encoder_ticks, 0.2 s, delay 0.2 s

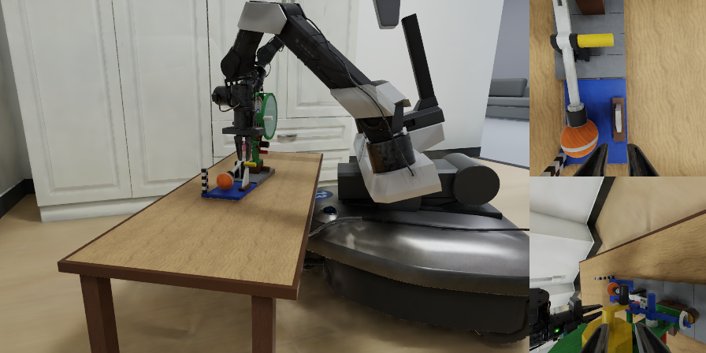R joints 14 111 -87 27 41 26, 404 -119 534, 9 76 -64, -6 -64 -76, 24. L joints -34 123 -88 39 10 65, 337 135 413, 0 0 -100, -99 11 0, 17. Camera 76 1048 600, 21 -95 -25, -98 -21 0
2211,3314,1058,2353,2512,2342,24,1666,3452,1047,2494,2160,2791,17

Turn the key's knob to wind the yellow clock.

2218,3317,1063,2347,2507,2344,25,1666,3452,1047,2494,2160,2791,19
